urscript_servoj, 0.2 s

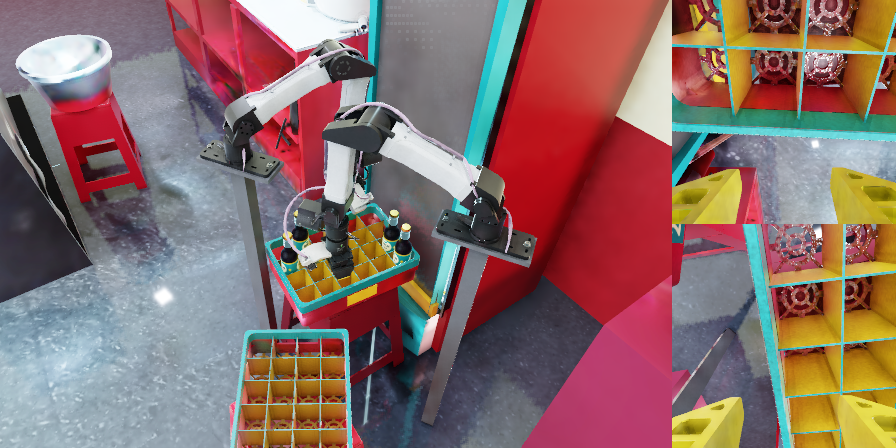R joints 93 159 72 -3 0 -45, -15 36 -259, -1 2 -100, 68 73 1, 48. L joints -40 158 62 7 -4 84, 242 121 -265, 7 4 -100, -82 57 -3, 46. Camera -816 -333 817, 63 29 -72, 42 -91 0
servoj([1.6153, 2.7684, 1.2631, -0.0479, -0.0034, -0.7840]) # right
rq_move(124) # right
servoj([-0.7024, 2.7593, 1.0878, 0.1250, -0.0671, 1.4678]) # left
rq_move(131) # left

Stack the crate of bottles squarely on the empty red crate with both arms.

servoj([1.6363, 2.8202, 1.2989, -0.0598, 0.0060, -0.8136]) # right
rq_move(126) # right
servoj([-0.7183, 2.8011, 1.1090, 0.1042, -0.0723, 1.4874]) # left
rq_move(133) # left
